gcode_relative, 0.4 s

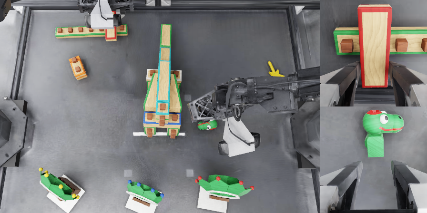R 50 -141 83, 13 3 -99, -26 96 0, 32. L 351 150 43, 2 2 -100, -6 100 1, 31. Camera -156 -1 806, 29 0 -96, 0 -100 0

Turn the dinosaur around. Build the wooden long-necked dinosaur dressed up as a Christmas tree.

T1 G91 G1 X0.0 Y0.0 Z0.0 A0.0 B0.0 C0.0 S33.1
T2 G91 G1 X0.3 Y-0.2 Z-3.7 A0.0 B0.0 C0.0 S0.0
